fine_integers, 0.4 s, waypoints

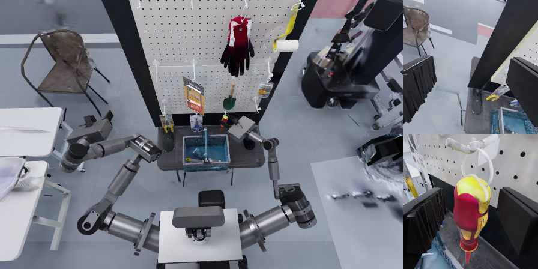R 566 -170 331, 70 68 -20, 70 -72 0, 52. L 409 403 627, 90 -1 -43, 10 -97 24, 72. Camera -119 -9 1399, 48 -2 -88, -4 -100 0
56596,-16954,33096,-19722,-8009,-16065,5219,40855,40335,62697,25217,3246,15822,7197

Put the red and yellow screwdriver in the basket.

57201,-16228,32865,-19745,-8005,-16123,983,40854,40234,62983,25215,3246,15821,7197
